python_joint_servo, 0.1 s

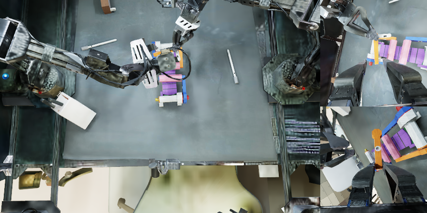R joints -30 11 8 48 68 -8, 75 -23 171, -53 45 -72, 57 -44 -70, 13. L joints -15 1 16 48 61 -44, 41 41 198, 56 -44 -70, -83 -28 -48, 33. Camera -291 28 1039, 18 1 -98, -1 -100 -1
right.servo_j([-0.519, 0.190, 0.144, 0.836, 1.181, -0.141])
right.gripper.move(0.013)
left.servo_j([-0.259, 0.016, 0.285, 0.843, 1.059, -0.775])
left.gripper.move(0.033)

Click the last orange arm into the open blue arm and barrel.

right.servo_j([-0.517, 0.184, 0.127, 0.843, 1.173, -0.139])
right.gripper.move(0.000)
